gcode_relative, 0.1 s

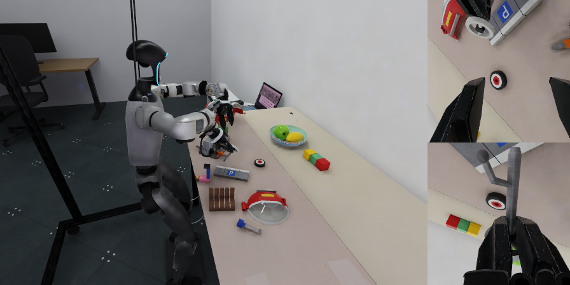R 302 -157 101, 62 -6 -79, -30 90 -31, 7. L 322 -37 153, 2 -69 -73, -34 68 -65, 54. Camera 69 -845 587, 20 83 -53, 97 -23 0

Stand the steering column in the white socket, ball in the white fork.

T1 G91 G1 X1.4 Y6.5 Z0.8 A-1.8 B-1.9 C2.9 S0.0
T2 G91 G1 X0.0 Y0.0 Z0.0 A0.0 B0.0 C0.0 S54.8
